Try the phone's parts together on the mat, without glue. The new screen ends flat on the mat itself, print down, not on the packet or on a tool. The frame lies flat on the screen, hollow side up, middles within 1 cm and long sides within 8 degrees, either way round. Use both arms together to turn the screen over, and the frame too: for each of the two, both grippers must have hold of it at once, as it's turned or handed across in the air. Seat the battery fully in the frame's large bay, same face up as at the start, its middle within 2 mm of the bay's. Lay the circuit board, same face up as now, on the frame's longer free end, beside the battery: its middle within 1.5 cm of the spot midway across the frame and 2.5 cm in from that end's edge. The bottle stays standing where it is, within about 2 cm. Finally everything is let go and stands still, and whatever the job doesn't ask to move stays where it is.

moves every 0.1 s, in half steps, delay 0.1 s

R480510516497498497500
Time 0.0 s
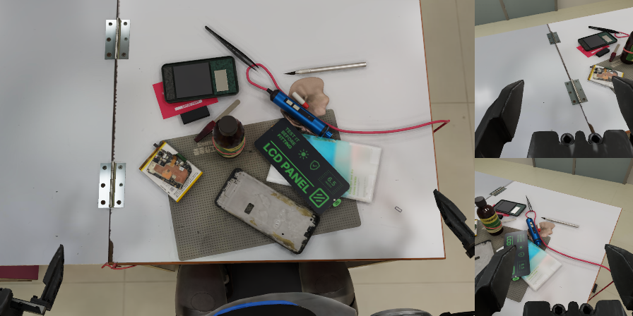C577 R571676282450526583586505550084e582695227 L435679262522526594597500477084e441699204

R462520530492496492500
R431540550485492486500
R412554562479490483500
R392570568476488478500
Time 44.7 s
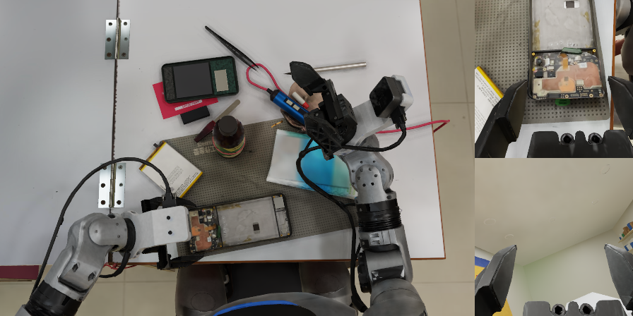C577 R519666307443421522486536592083e554708253 L485726269574566510516498401077e432690224

L486442524505536522500
L480446534506550530500
L467464554508558539500
L458486558505558542500
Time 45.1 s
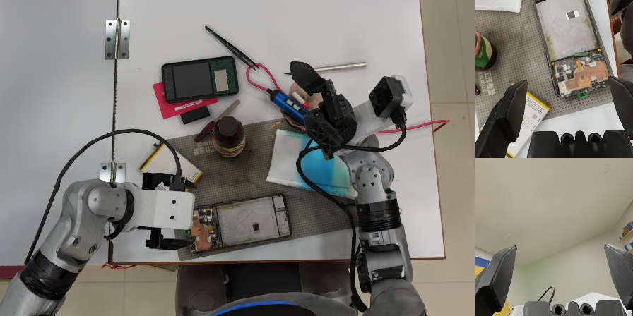C577 R519666307443421522486536592083e554708253 L483715275566575498491506401077e433685236

L452502565507558543500
L449510571507558543500
L451526563507556541500
L459540552504554536500
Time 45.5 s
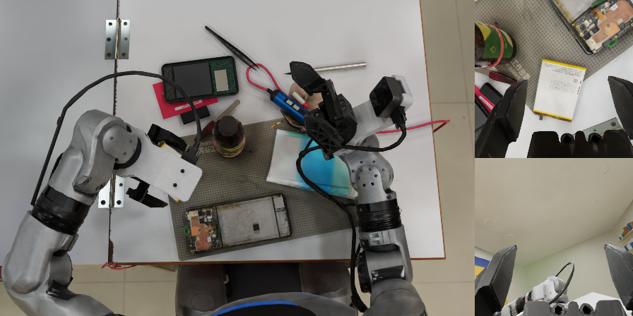C577 R519666307443421522486536592083e554708253 L477713288540590485453506412077e440677253

L468544532501536523500
L477534519501518513500
L486516509501504504500
L494502509e505486505
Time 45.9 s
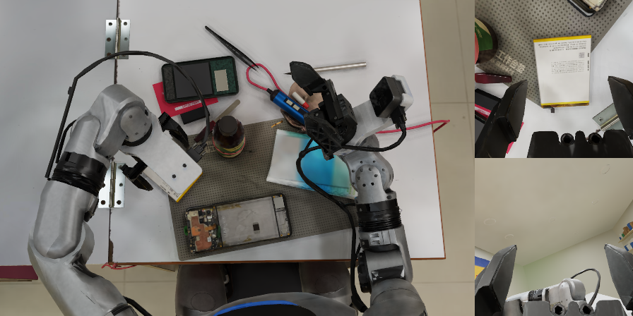C577 R519666307443421522486536592083e554708253 L473721293524594477434499424077e448673261

L498494508e503484503
L503492507
L505492505
L505490507
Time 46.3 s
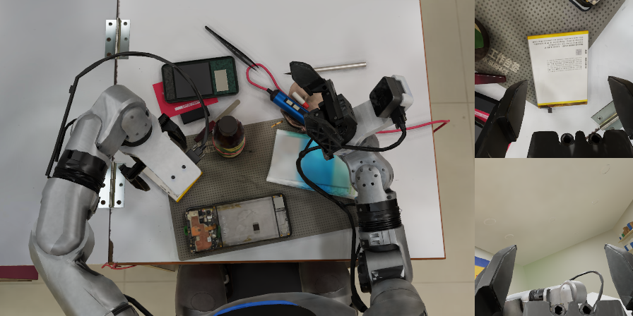C577 R519666307443421522486536592083e554708253 L472722293521595477434497425077e448672262

L505490507
L501494504
L500496502
hold
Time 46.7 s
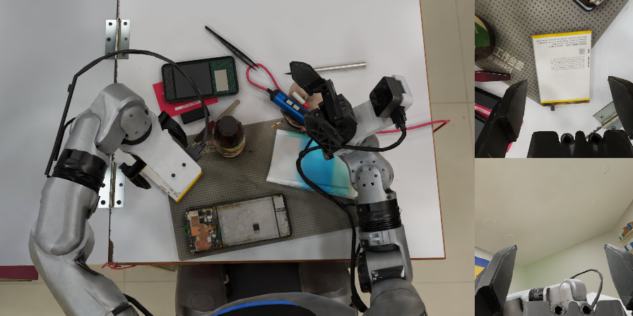C577 R519666307443421522486536592083e554708253 L472721293523595478434498425077e448672262

hold
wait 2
L497514503500498500500
L497528505500494500500
L497534505
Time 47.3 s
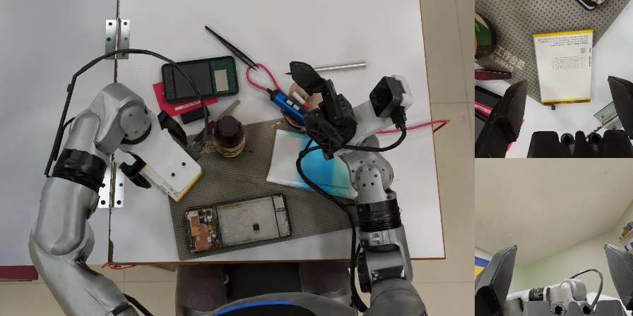C577 R519666307443421522486536592083e554708253 L472721294524595479435499424077e449672262

L495534503
L495530503
L494528501499500504500e509500506
L494522499e507494506
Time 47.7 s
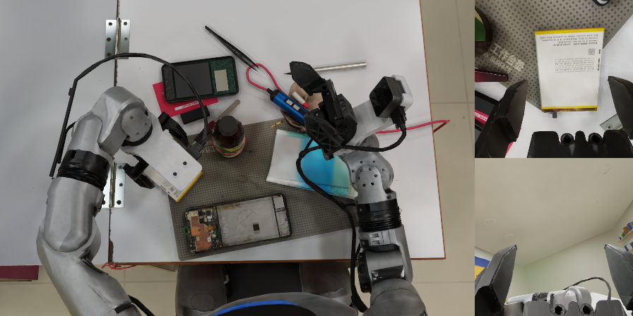C577 R519666307443421522486536592083e554708253 L472726295524595479437499422077e450674262

L499516496
L501512496
L502506498
hold
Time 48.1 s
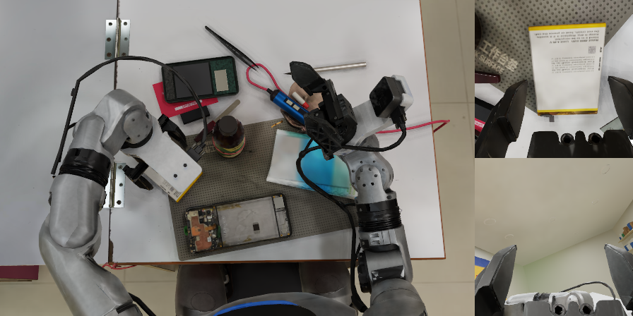C577 R519666307443421522486536592083e554708253 L472729295523595479437498422077e451674263

L500504498
L502504498
L502504498
L500502498
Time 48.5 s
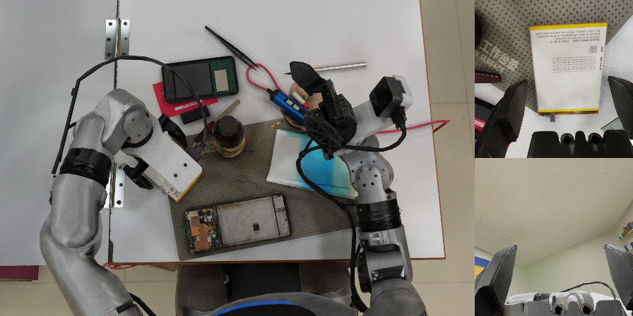C577 R519666307443421522486536592083e554708253 L472729295523595479437498422077e451674263

hold
hold
L500502498500500500477
L500502498500500500477
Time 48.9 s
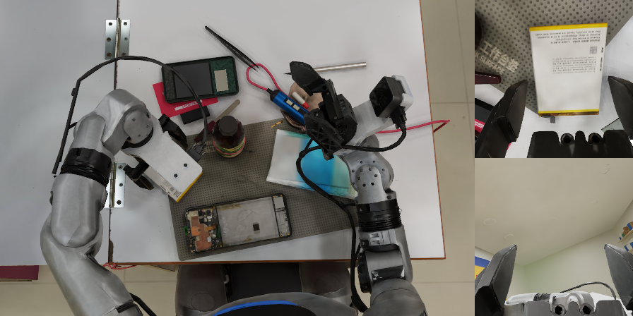C577 R519666307443421522486536592083e554708253 L472729295523595479437499422072e451674263

L500502498500500500488
L498500500500500502492
L498500500500500502492
L498500500500500500492
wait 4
L501476496
L504450491500498500490
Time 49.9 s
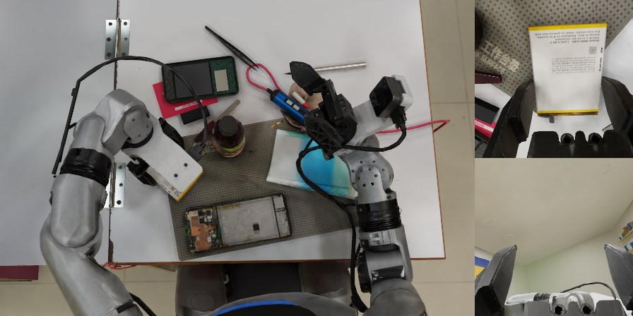C577 R519666307443421522486536592083e554708253 L472729295523595479437499422062e450673262

L531426464500474500490
L557416437500450498490
L586438401498432498490
L605466380495426497490
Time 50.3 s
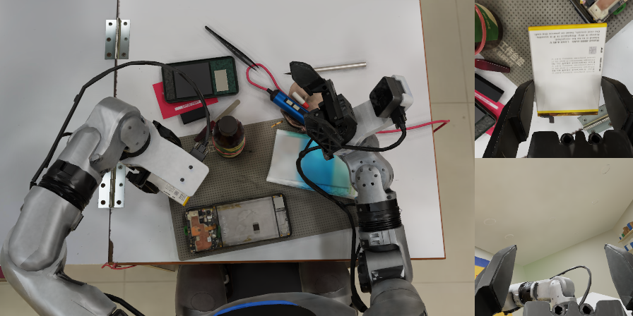C577 R519666307443421522486536592083e554708253 L476716289527596487454501411062e443664257

L614498396494426499490
L614514423496428501490
L587538460497436503490
L558550480495446505490
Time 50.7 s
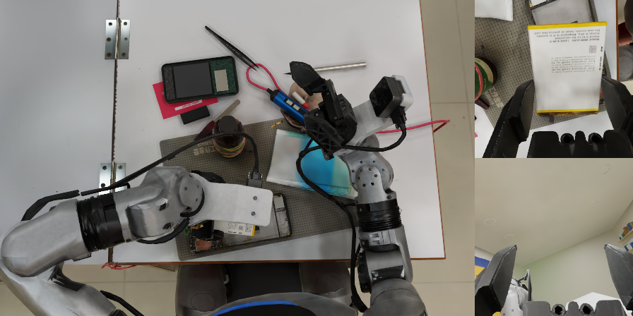C577 R519666307443421522486536592083e554708253 L497716273533594499496501400062e445661258

L529544500499464504490
L515536505502478500490
L505518507502490498490
L506508501
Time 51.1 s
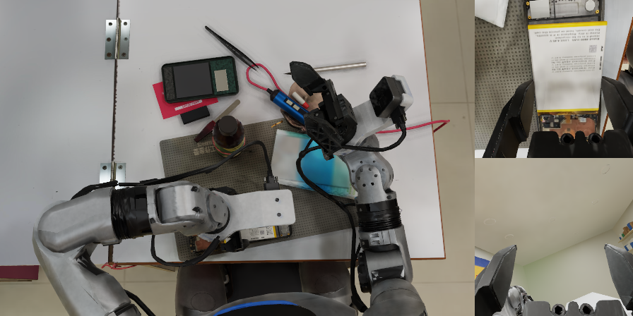C577 R519666307443421522486536592083e554708253 L502724272530595505517499401062e450669263

L508498502
L506498501
L506498501
L506498501
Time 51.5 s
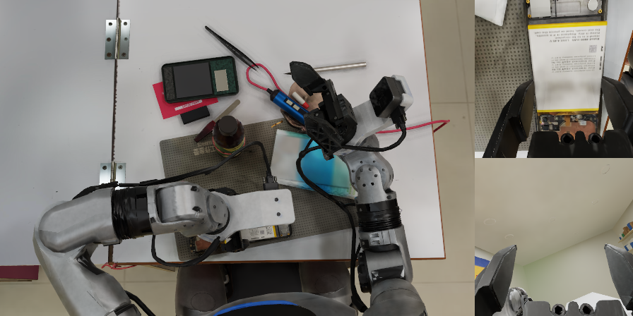C577 R519666307443421522486536592083e554708253 L502724272531595505518499402062e450670263

L506498501
L503498503
L503498503
hold
hold
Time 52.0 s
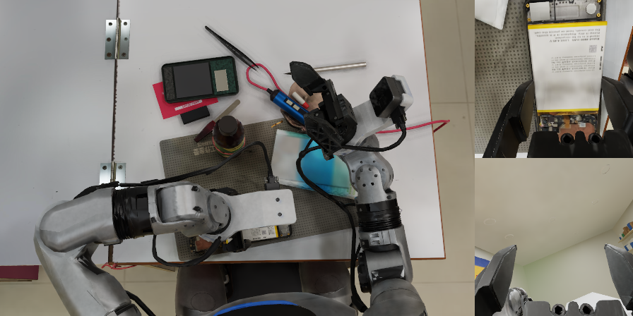C577 R519666307443421522486536592083e554708253 L503724272531595505518499402062e450670263

hold
L500504500
L500510502
L500512502
L499512504
L500510500
L500510500
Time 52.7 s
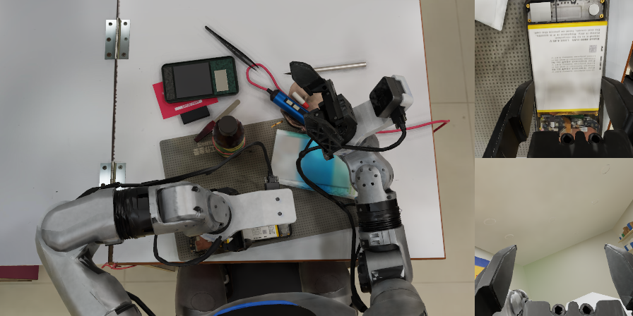C577 R519666307443421522486536592083e554708253 L503726272532595505518499402062e450671263

L498506502
L498504502
hold
hold
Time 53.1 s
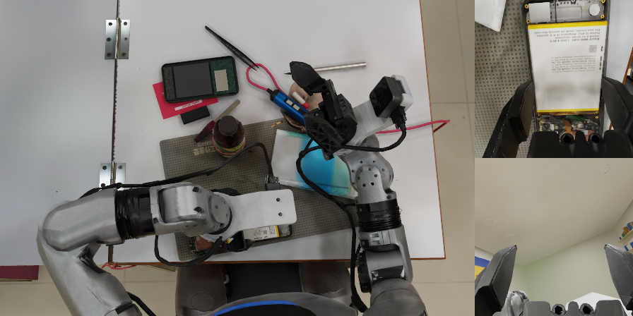C577 R519666307443421522486536592083e554708253 L503727272532595505518499402062e451672263

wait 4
L498500502
hold
hold
hold
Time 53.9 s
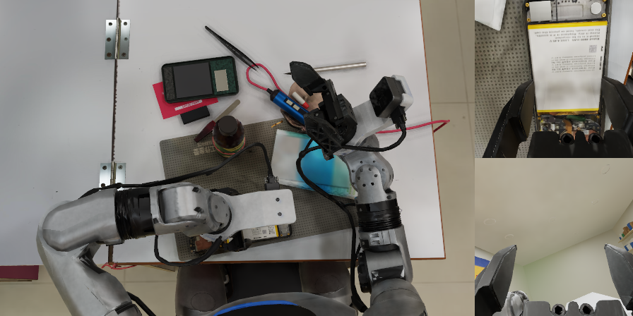C577 R519666307443421522486536592083e554708253 L503727272532595505518499402062e451672263

hold
hold
L498500502500500500514
L500500502500500500511
L500500502500500500507
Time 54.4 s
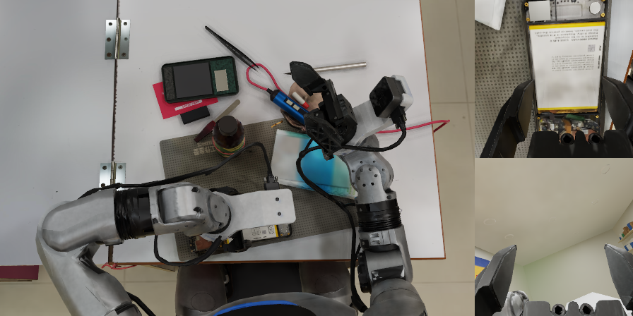C577 R519666307443421522486536592083e554708253 L503727272532595505518499402068e450672263

hold
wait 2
L498480502
L495462503
L486438509498500500512
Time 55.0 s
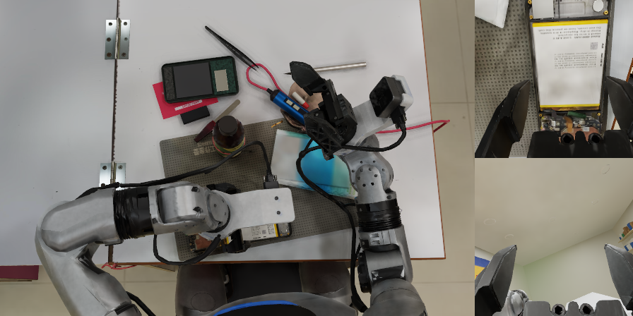C577 R519666307443421522486536592083e554708253 L502725273531595506518501402072e450670263

L479426512497500497512
L471432518497500497506
L470446522
L474462523
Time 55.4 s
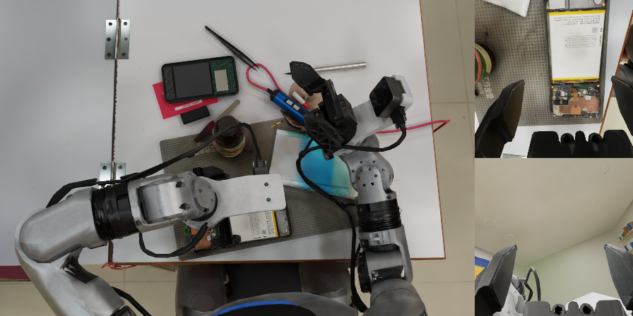C577 R519666307443421522486536592083e554708253 L497714276531595504518499402083e447662260

L479472520
L491484512
L496492507
L502496502
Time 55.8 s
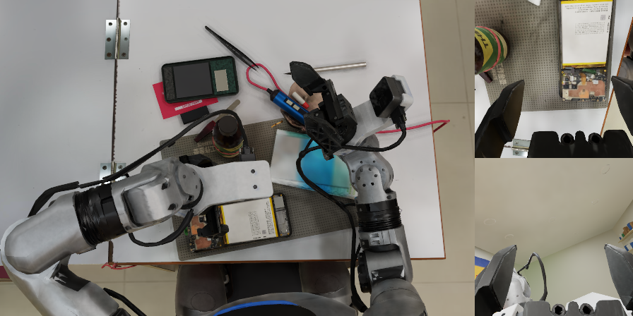C577 R519666307443421522486536592083e554708253 L494710278531595504518499402083e445659258

L503496503
L503496503
L503496503
L502498502
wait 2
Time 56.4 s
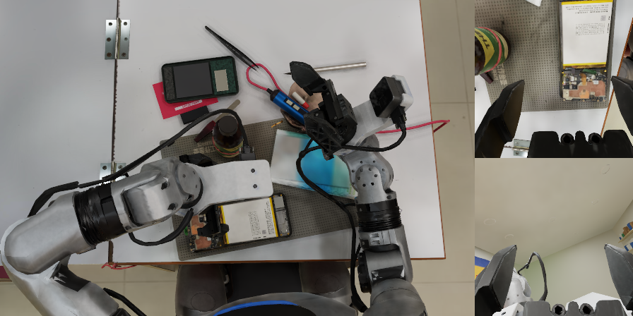C577 R519666307443421522486536592083e554708253 L494710278531595504518499402083e445659258

hold
hold
hold
hold
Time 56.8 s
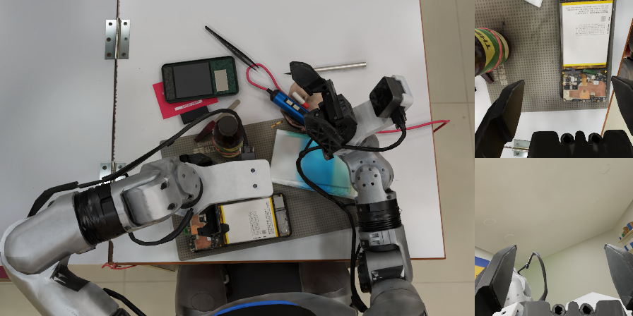C577 R519666307443421522486536592083e554708253 L494710279532595505518499402083e445659258

hold
hold
hold
hold
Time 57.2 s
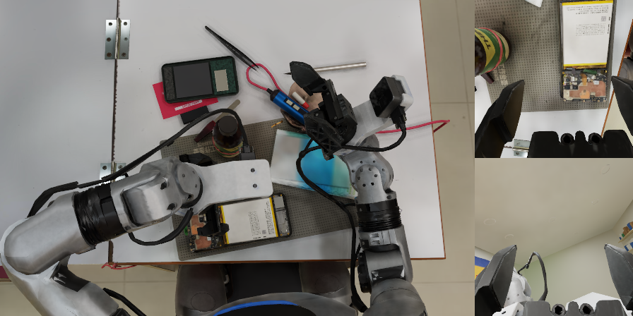C577 R519666307443421522486536592083e554708253 L494709279532595505518499402083e445659258

hold
hold
hold
hold
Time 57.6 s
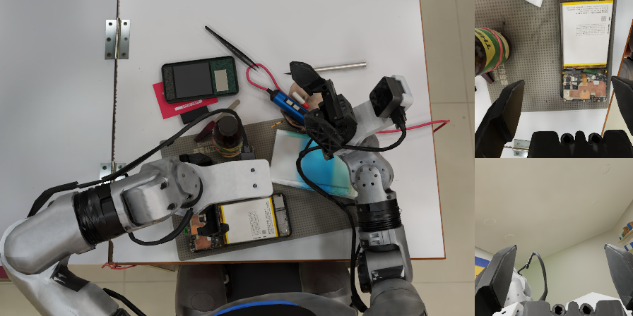C577 R519666307443421522486536592083e554708253 L494709279532595505518499402083e445659258

done
